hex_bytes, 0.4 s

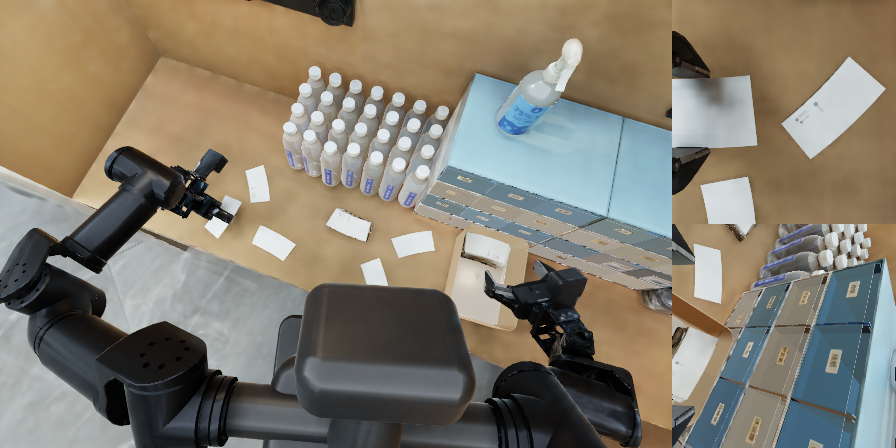R 378 745 122, -15 57 81, 98 -1 19, 107. L -320 908 291, 22 97 2, 82 -18 -54, 60. Camera 962, 0 96 28, 100 0 0

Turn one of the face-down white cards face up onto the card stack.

8008008008008008000009E2ACA6D15789AD9CD7D0
